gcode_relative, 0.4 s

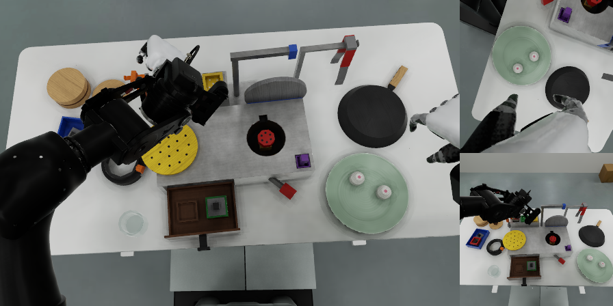R 349 -332 210, 3 17 -99, 93 36 9, 50, tips 0 115 196, 2 182 210, -15 120 160, -37 126 155, -58 132 150. L 539 145 145, 5 38 -92, 96 -26 -6, 45, tips 5 97 200, 6 175 212, 18 115 159, 40 119 155, 62 123 151. Camera 146 -8 861, 30 2 -95, -5 -100 -4

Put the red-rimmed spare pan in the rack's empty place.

T1 G91 G1 X0.0 Y0.0 Z0.0 A0.0 B0.0 C0.0 S54.4
T2 G91 G1 X6.3 Y6.5 Z-2.1 A0.0 B-0.3 C4.8 S0.0
